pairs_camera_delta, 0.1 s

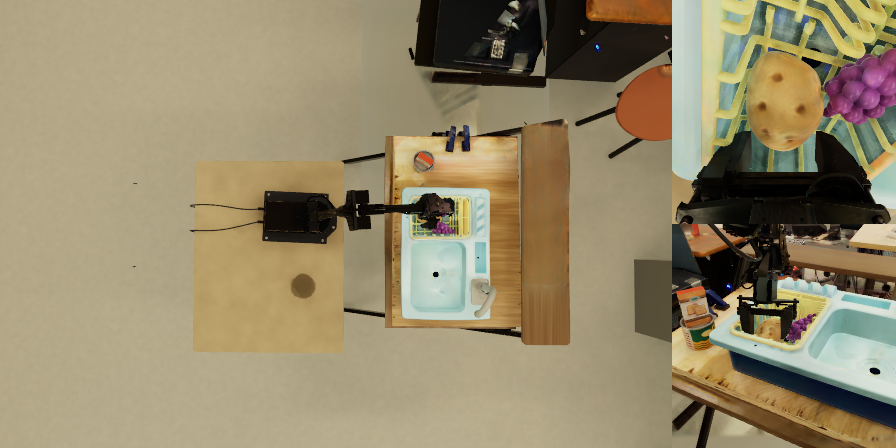R 257 -27 1913, -32 14 94, 29 96 -4, 50. Camera 1995, -2 -4 -100

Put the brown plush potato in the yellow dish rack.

position x=+0 y=+2 z=-16 rotation rx=+0.0 ry=+0.3 rz=-0.4 grip=+1
